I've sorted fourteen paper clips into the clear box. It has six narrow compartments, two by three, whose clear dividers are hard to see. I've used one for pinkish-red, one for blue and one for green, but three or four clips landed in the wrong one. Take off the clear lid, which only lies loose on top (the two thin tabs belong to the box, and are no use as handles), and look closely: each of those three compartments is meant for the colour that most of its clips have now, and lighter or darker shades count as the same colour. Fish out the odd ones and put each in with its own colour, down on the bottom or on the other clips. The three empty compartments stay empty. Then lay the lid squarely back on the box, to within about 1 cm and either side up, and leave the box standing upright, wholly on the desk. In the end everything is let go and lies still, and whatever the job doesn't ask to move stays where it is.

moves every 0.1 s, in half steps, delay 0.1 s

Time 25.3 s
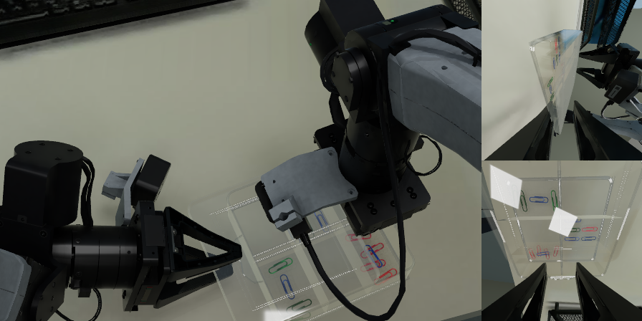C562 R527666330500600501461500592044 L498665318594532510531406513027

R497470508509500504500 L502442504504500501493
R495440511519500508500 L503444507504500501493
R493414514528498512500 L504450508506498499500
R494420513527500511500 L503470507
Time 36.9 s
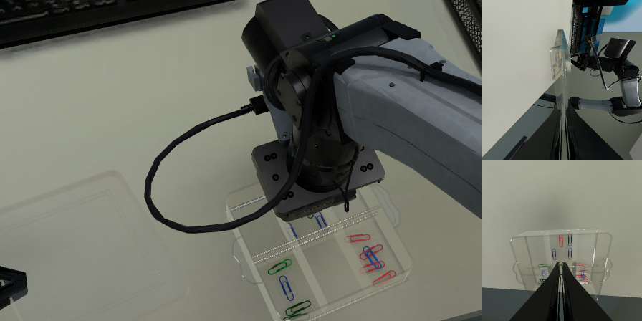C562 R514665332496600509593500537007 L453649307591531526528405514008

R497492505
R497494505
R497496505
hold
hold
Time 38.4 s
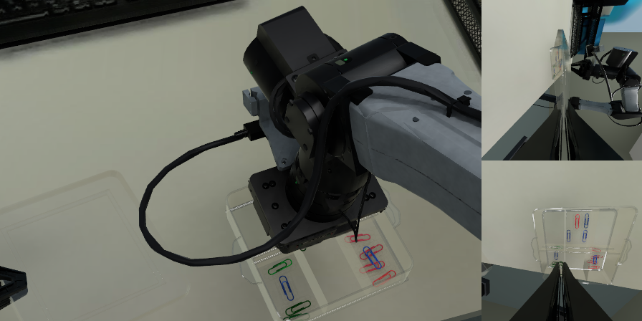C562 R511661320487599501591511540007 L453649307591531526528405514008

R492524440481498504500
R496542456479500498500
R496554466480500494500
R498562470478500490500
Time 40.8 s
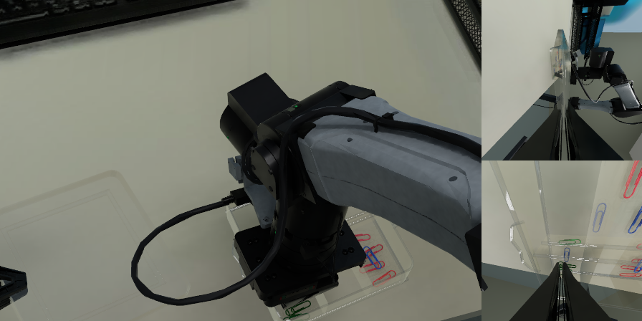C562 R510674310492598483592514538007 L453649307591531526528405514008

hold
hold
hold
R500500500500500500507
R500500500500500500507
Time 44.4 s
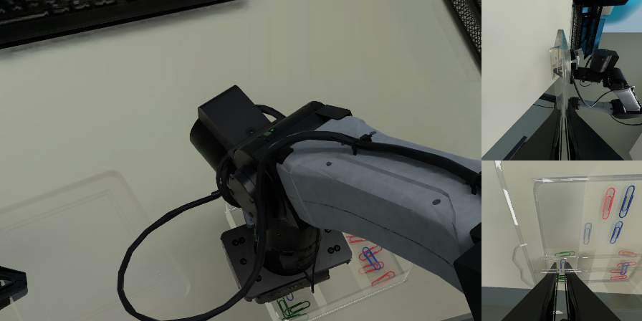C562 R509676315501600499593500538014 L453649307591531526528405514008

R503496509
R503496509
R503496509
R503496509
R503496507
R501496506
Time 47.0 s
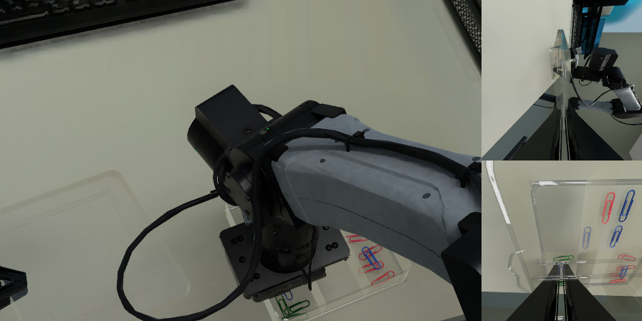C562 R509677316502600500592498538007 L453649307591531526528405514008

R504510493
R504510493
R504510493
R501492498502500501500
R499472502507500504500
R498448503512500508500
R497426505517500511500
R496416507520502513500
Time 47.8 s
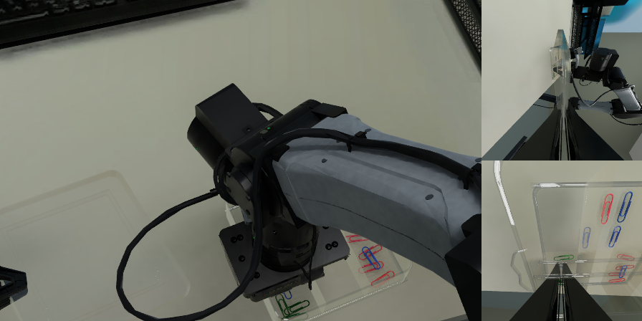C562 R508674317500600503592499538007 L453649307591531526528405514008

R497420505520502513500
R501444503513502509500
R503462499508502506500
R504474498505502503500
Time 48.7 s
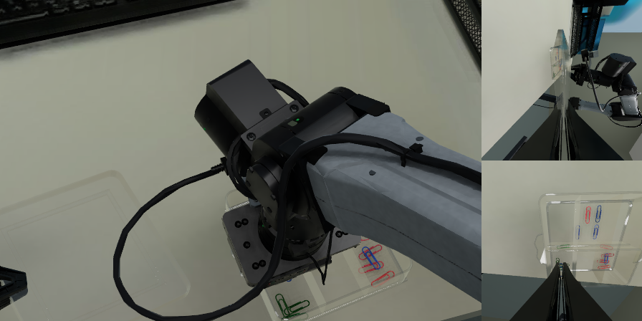C562 R508664317495599510593501538007 L453649307591531526528405514008

hold
hold
hold
hold
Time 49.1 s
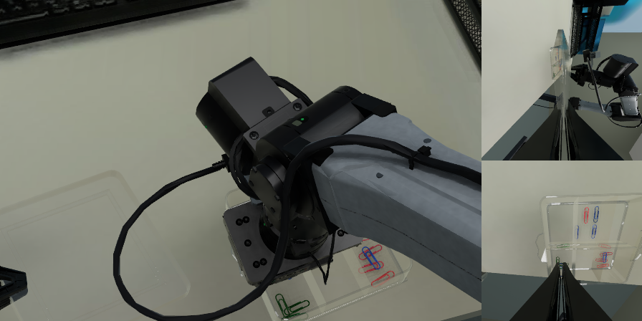C562 R508664317495599510593501537007 L453649307591531526528405514008

R509486526502498504500
R516474552503498507500
R512474551504496508500
R508486560500492507500
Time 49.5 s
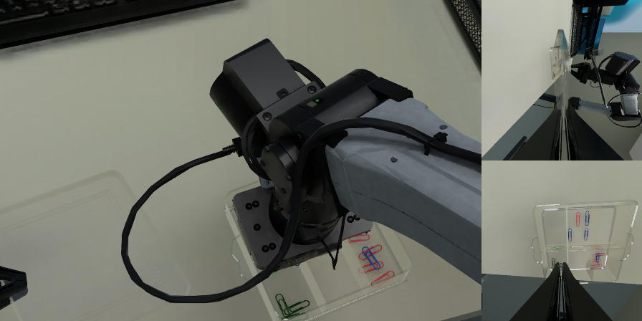C562 R511660323494599514594501534007 L453649307591531526528405514008

R511504563493490507500
R506512552491490506500
R504524534491490503500
R499528523489490502500
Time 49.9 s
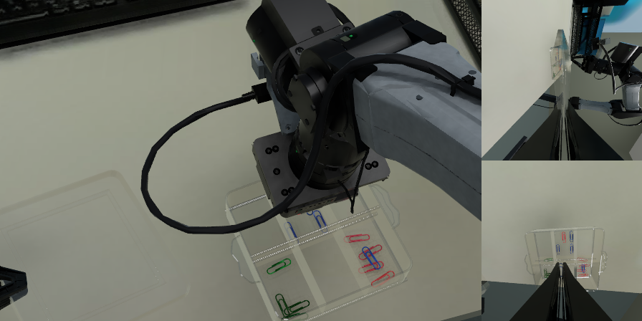C562 R514659332492599513594503535007 L453649307591531526528405514008

R493536517489490502500
R496544509487492501500
R493542503487494501500
R491540503490494501500
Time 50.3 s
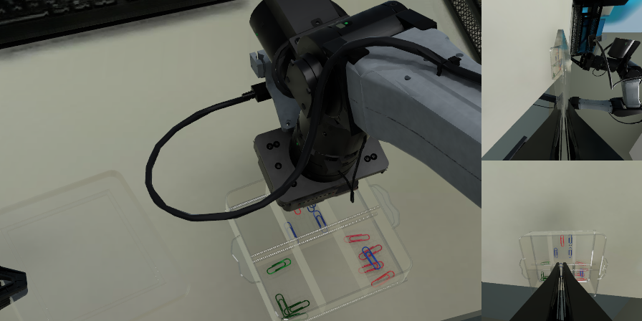C562 R514662333493599509593504537007 L453649307591531526528405514008

R489544505488496499500
R488548507488496499500
R488542507490496501500
R489540505492496502500
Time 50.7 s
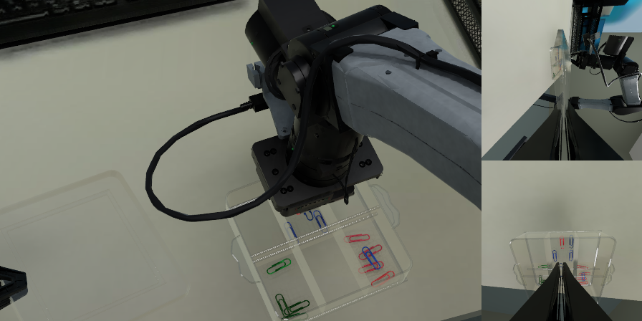C562 R514667333495600504593503537007 L453649307591531526528405514008

R488536507493496503500
R489538505492496502500
R489538502492496502500
R489536502492496502500
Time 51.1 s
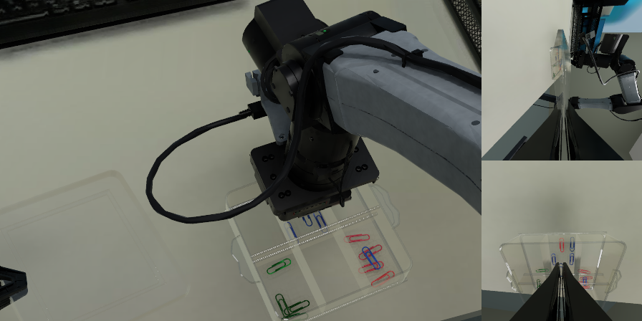C562 R514670333496600502593503537007 L453649307591531526528405514008

R490534501492496502500
R493534500492496502500
R493528500493496503500
R492524502495496504500
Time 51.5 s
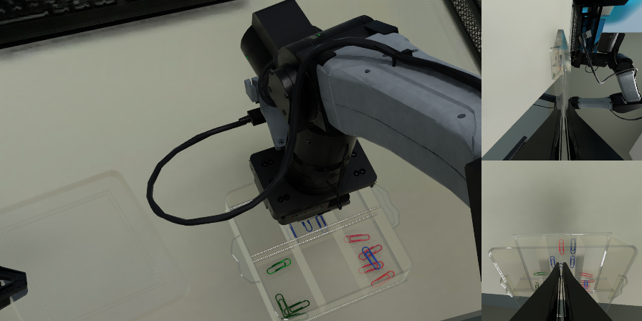C562 R514672332497600500593503537007 L453649307591531526528405514008

R492522502495496504500
R491522499495496504500
R491522499495496504500
R491522499495496504500
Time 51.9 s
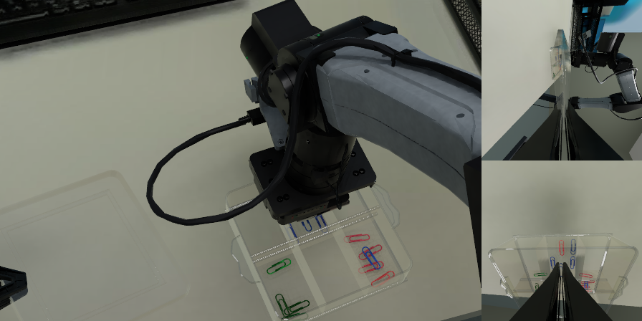C562 R514672333496600501593503537007 L453649307591531526528405514008

R495520497494496501500
R497512498
R497504501
hold
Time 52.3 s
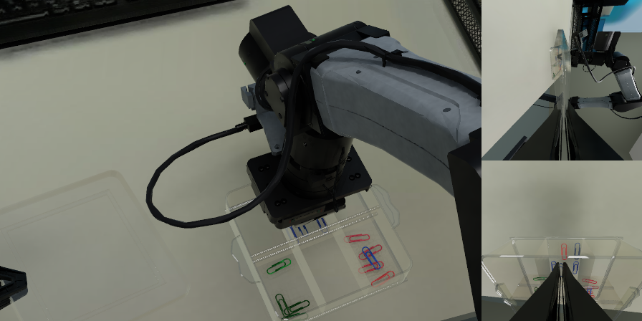C562 R513675332496600498592505538007 L453649307591531526528405514008

hold
hold
R499500502500500500507
R501500503500500500507
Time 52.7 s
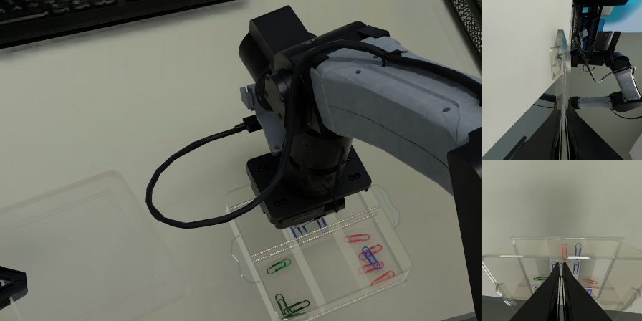C562 R513675332495600498592505538009 L453649307591531526528405514008

hold
hold
hold
hold
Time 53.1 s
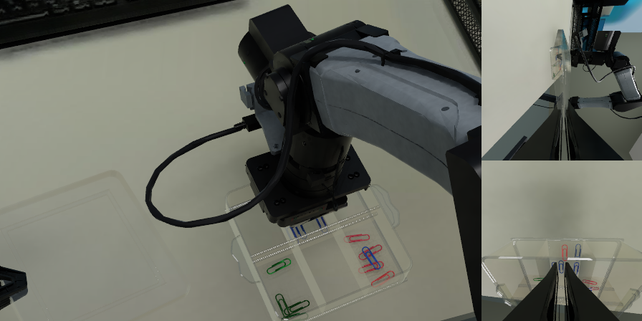C562 R513675333495600498592505539013 L453649307591531526528405514008

R499488502503500502500
R499476502505500503500
R499452504511500505500
R500428507516500508500
R500418507519500511487
R501422506518502509487
R522436488516500506500
R542444473516500501500
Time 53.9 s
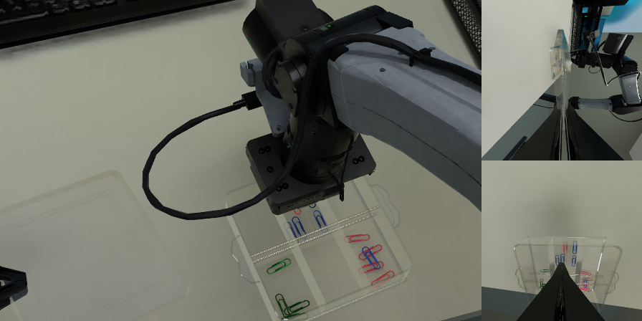C562 R512665334491599507592506539000 L453649307591531526528405514008

R567460453514498497500
R580478445512496493500
R563494460508496491500
R559502462505494489500
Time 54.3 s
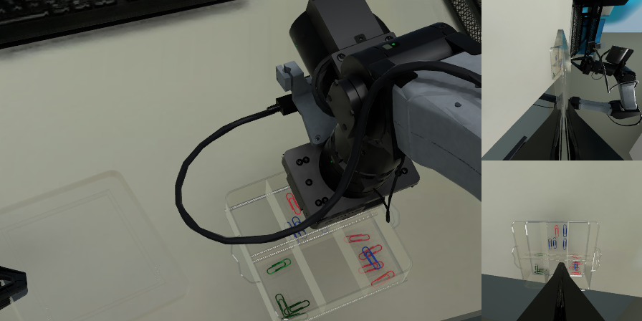C562 R522660328490599512591504540000 L453649307591531526528405514008

R560506461505494489500
R556510463503496488500
R541510474504498491500
R528510483503498492500
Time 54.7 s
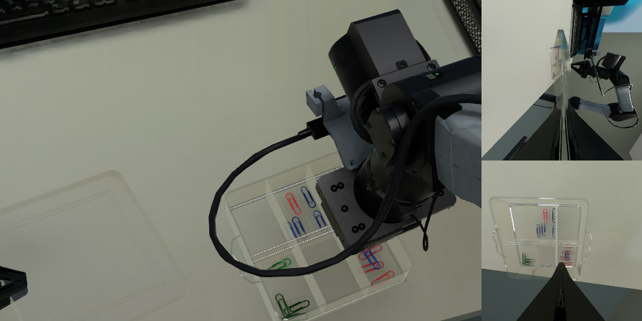C562 R528661324493599513590501543000 L453649307591531526528405514008

R524508482500500493500
R519510486499500494500
R516514487497500493500
R516522487496500492500
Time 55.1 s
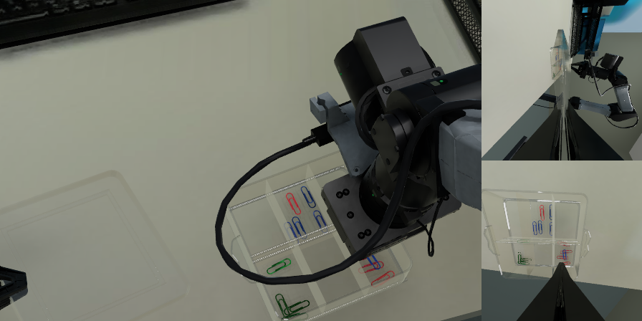C562 R529662324494599513590500543000 L453649307591531526528405514008

R516530487493502493500
R516542487489502491500
R514550486485502490500
R516542484487502491500
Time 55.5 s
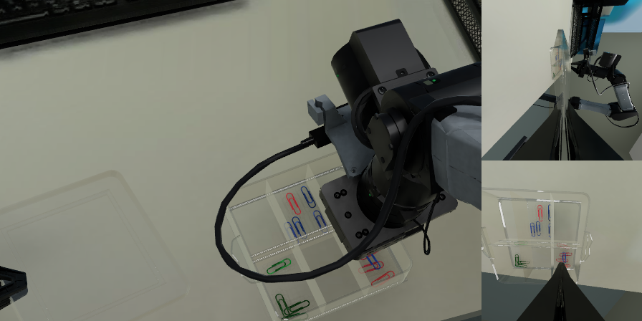C562 R529666324495599509590500544000 L453649307591531526528405514008

R514536486489502491500
R514528490493500493500
R514528490493500493500
R514526490493500493500
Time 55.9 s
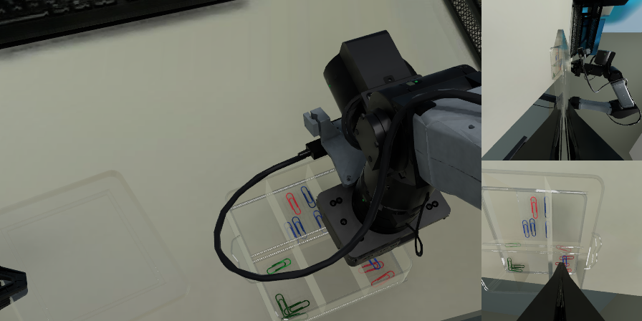C562 R529671324497600505590501544000 L453649307591531526528405514008

R513520492494502494500
R513520492494502494515
R513520492494502494515
R513518492496502495510
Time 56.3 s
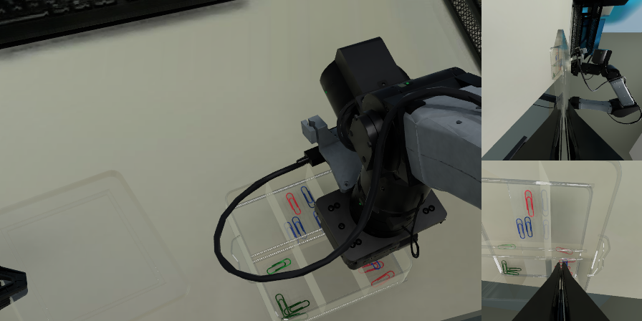C562 R529673323498600501590501544014 L453649307591531526528405514008

R511512491
R511508491
R512508489
R512508489
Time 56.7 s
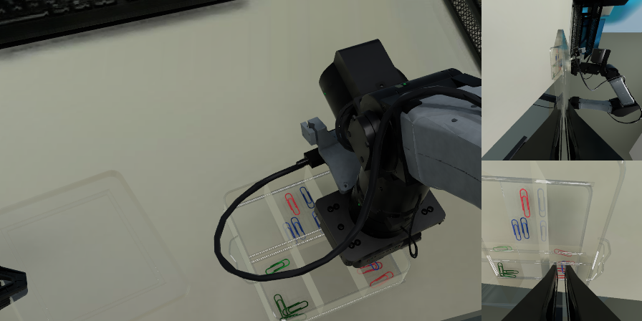C562 R529674323498600502590501544014 L453649307591531526528405514008

R512508489
R511508488
R508506491
R506502494
hold
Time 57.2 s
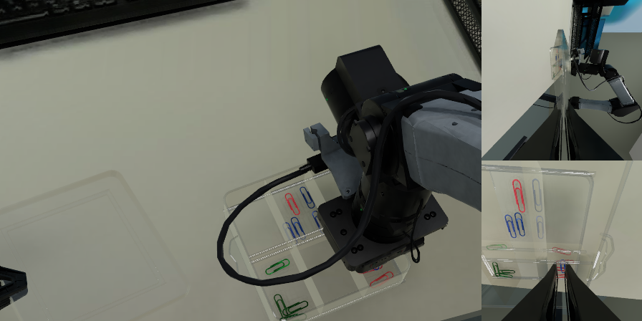C562 R530675322500600500590500543014 L453649307591531526528405514008

hold
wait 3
R500508500497500498500
R501518498495500497500
R499518497494500498500
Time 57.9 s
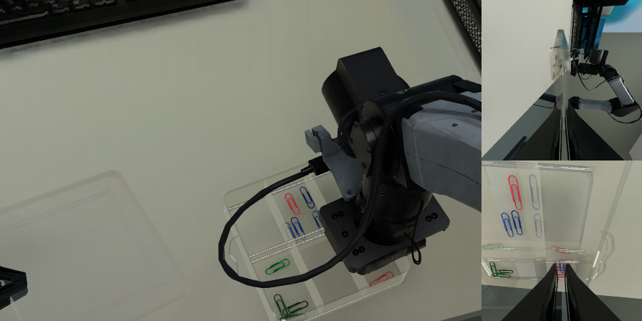C562 R531676322501600500590500543014 L453649307591531526528405514008

R499516497
R499512497496500499493
R499512497496500499493
R499512497
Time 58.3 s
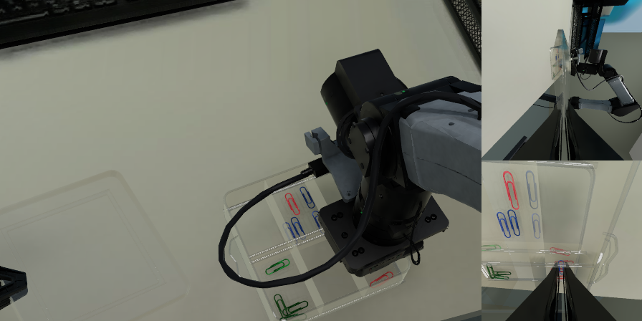C562 R531676322501600499590499543007 L453649307591531526528405514008

R499512497
R499510497
R499510497
R499492502502500501500
R496472507508500503500
R494450508514500504500
R495426511522500507500
R494416513525500509500
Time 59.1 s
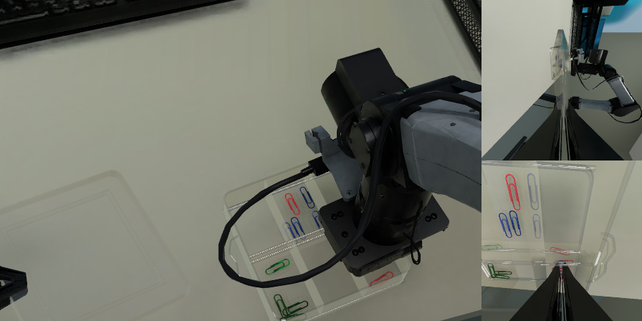C562 R531673322500600503590499543007 L453649307591531526528405514008

R495420511525500509500
R497446505516500506500
R498464503509500504500
R497474501506500502500
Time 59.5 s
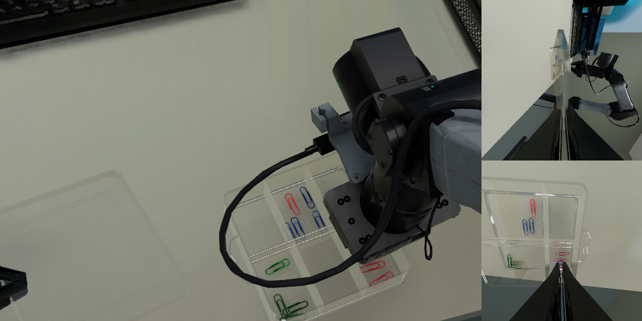C562 R530666323497599510590498543007 L453649307591531526528405514008

R499476502506500502500
R498476503506500502500
R498476503506500502500
R497476505508500503500
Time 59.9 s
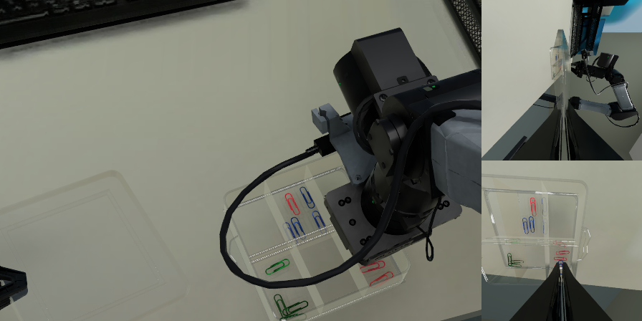C562 R530666323497599510590498543007 L453649307591531526528405514008

R497482505506500502500
R497488505
R498496503
R498496506
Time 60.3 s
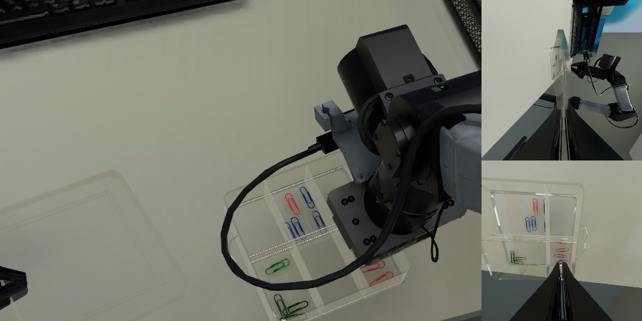C562 R531664323497599512590498543007 L453649307591531526528405514008

R498496506
R499498504
hold
hold
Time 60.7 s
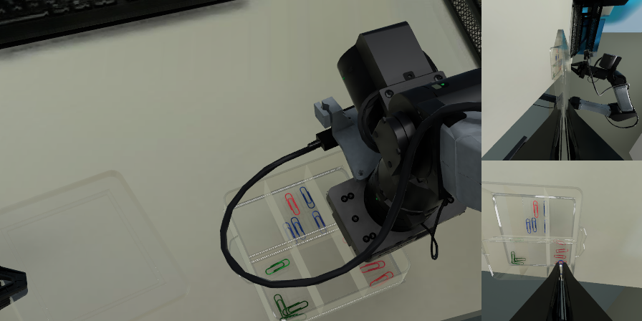C562 R530663323497599512590498543007 L453649307591531526528405514008

hold
R487484508502502501500
R476468515
R460472524499504497500
R448490528493506496500
R446510527485508490500
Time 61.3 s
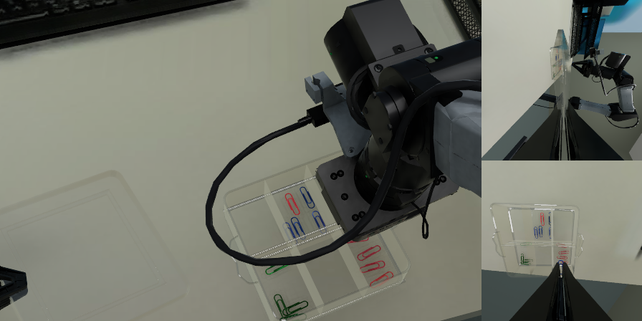C562 R525657328497599514591497542007 L453649307591531526528405514008

R448518523482510491500
R452518526485508490500
R456518523487508491500
R468526515487506491500
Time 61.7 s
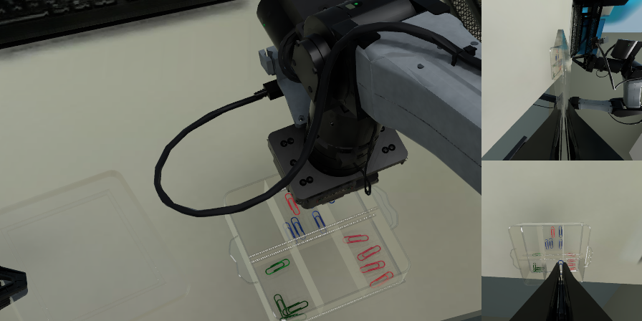C562 R517657333501600507592496538007 L453649307591531526528405514008

R478532507488504492500
R488532499490502493500
R492526497492500494500
R493528496492500494500
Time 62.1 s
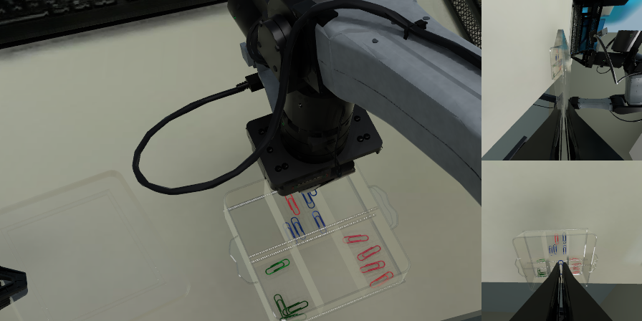C562 R515659335504600503593495536007 L453649307591531526528405514008

R493534496492498494500
R496540492490498493500
R497540491490498493500
R498546492487498494500
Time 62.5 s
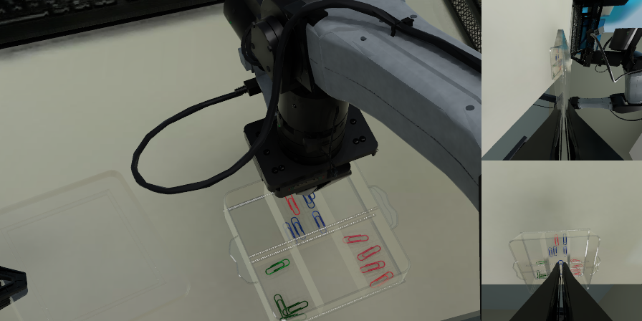C562 R515662335505600501593495536007 L453649307591531526528405514008

R498552492486498493500
R498546492487498494500
R498542492489498495500
R498536492493498496500
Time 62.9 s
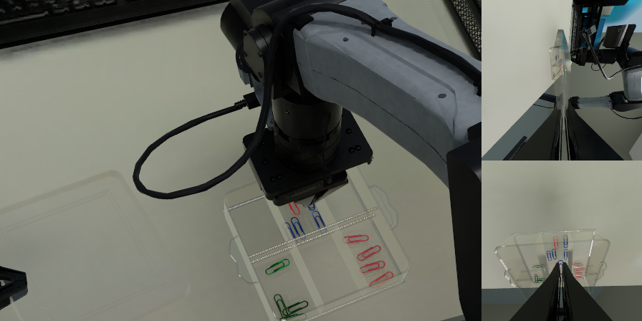C562 R515667334508600496593494536007 L453649307591531526528405514008

R498538492493498496500
R499540490491498496500
R502544487489498495500
R502540487491498496500
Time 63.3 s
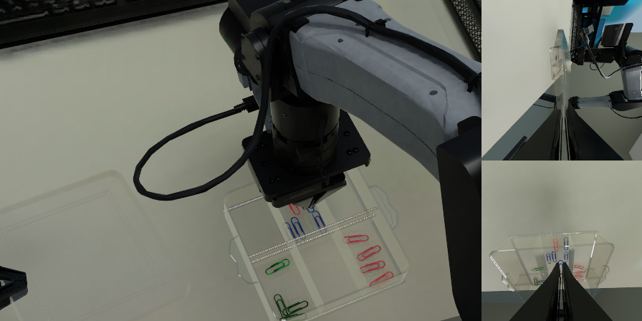C562 R515669334509599494593494536007 L453649307591531526528405514008

R502536487491498496500
R503538485491498496500
R503536485491498496500
R503534485491498496500
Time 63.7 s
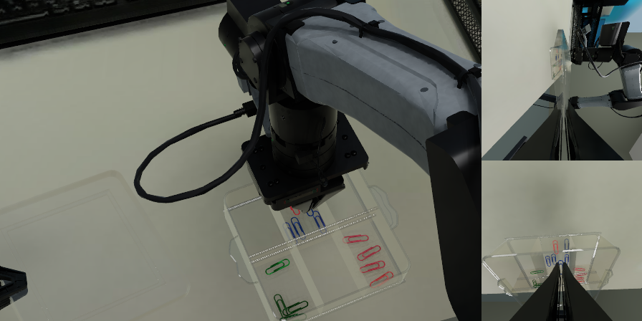C562 R515671334509599494593494536007 L453649307591531526528405514008

R503530485491498496500
R503530485492498497500
R503528485493498496500
R503528485493498496500
